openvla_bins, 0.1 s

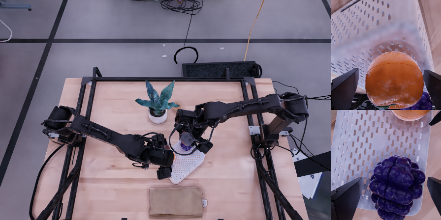R 97 150 834, -27 65 71, -72 -63 30, 67. L 20 202 811, 52 27 81, -18 -89 42, 65. Camera 932, -1 -42 -91

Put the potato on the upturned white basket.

132 118 117 128 130 130 219 123 123 117 128 128 128 214
